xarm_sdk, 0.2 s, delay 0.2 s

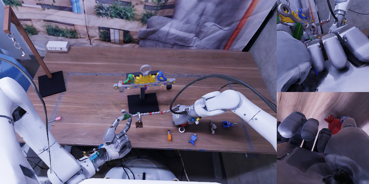R 463 -203 26, 39 -40 -83, -26 -91 31, 36, tips -51 -142 240, -49 -189 241, -19 -135 143, 4 -133 146, 21 -137 140. L 365 81 222, 58 -46 67, 15 -75 -65, 22, tips -78 151 215, -80 184 217, -35 141 113, -14 141 110, 7 145 107. Camera 30 10 881, 58 4 -81, 6 -100 0
right.set_servo_cartesian([463.4, -202.8, 26.2, 159.3, -27.3, -6.1])
right.set_gripper_position(322)
right.move_thumb(-51.3, -142.1, 240.1)
right.move_index(-48.9, -189.0, 240.6)
right.move_middle(-18.8, -135.2, 143.3)
right.move_ring(4.3, -132.6, 146.1)
right.move_little(21.2, -136.8, 139.7)
left.set_servo_cartesian([364.5, 80.6, 222.0, -44.0, -21.6, -149.4])
left.set_gripper_position(198)
left.move_thumb(-78.4, 150.8, 215.0)
left.move_index(-79.8, 183.9, 216.6)
left.move_middle(-35.0, 141.5, 113.4)
left.move_ring(-13.6, 141.3, 109.6)
left.move_little(7.1, 145.1, 107.3)

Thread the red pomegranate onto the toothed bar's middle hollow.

right.set_servo_cartesian([447.6, -202.9, 81.4, 162.7, -24.8, -10.2])
right.set_gripper_position(0)
right.move_thumb(-51.5, -141.7, 240.2)
right.move_index(-49.0, -189.4, 240.7)
right.move_middle(-18.8, -135.1, 143.4)
right.move_ring(4.3, -132.6, 146.2)
left.set_servo_cartesian([364.8, 80.9, 222.0, -44.0, -21.6, -149.4])
left.set_gripper_position(0)
left.move_thumb(-78.7, 150.2, 215.2)
left.move_index(-80.2, 184.7, 216.7)
left.move_ring(-13.6, 141.3, 109.5)
left.move_little(7.1, 145.2, 107.1)
